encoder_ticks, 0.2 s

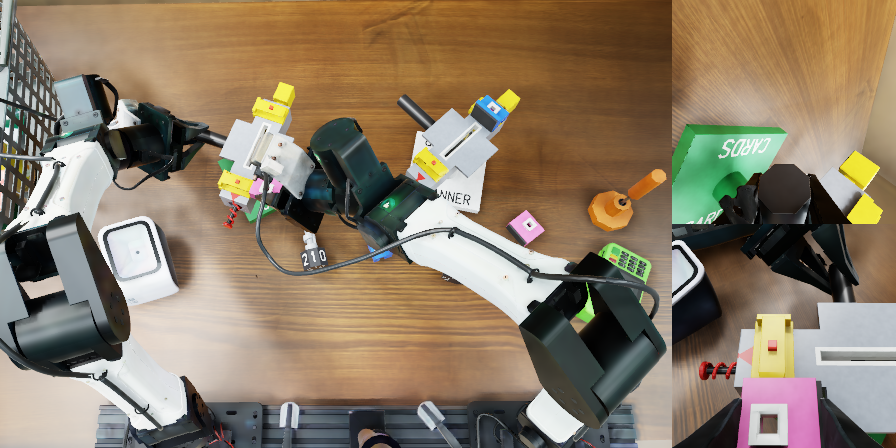R joints 43 104 68 -1 -21 -17, 329 134 152, 30 77 -56, 94 -35 1, 40. L joints 16 109 71 -26 41 -56, 440 259 97, 51 -54 -67, 66 -25 71, 20. Camera 30 32 906, 30 1 -95, 0 -100 -1
2532,3236,2819,2039,1804,1859,40,2232,3291,2851,1755,2515,1412,20

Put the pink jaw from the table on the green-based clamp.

2536,3248,2833,2037,1808,1864,29,2232,3291,2851,1755,2515,1412,14
